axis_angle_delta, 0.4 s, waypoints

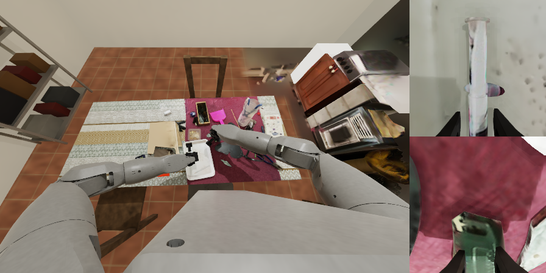R 513 -36 24, 16 -14 -98, 69 72 1, 23. L 352 166 23, 29 4 -96, 17 -99 1, 27. Base. Head 0 68. Camera 163 62 904, 38 1 -93, 0 -100 0

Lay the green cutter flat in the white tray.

right position: -1.5 0.8 4.5; rotation: 0.07 0.50 0.86 2.4; gripper: 0.0
left position: 0.0 -0.6 4.9; rotation: 0.45 -0.72 0.54 0.5; gripper: 2.8
base: -0.1 0.0 0.0
